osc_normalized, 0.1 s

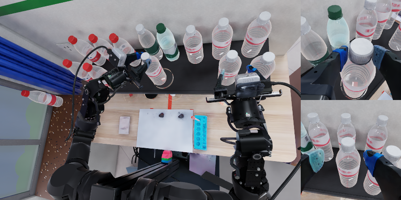R 343 -272 414, 96 11 -24, 11 -99 0, 55. L 410 0 393, 68 -66 -32, -70 -72 1, 33. Camera 151 -212 897, 20 34 -92, 8 -94 -33

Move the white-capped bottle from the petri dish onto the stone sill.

[0.000, 0.000, 0.000, 0.000, 0.000, 0.000, -0.20, -0.002, 0.000, -0.004, 0.000, 0.000, 0.000, 1.00]
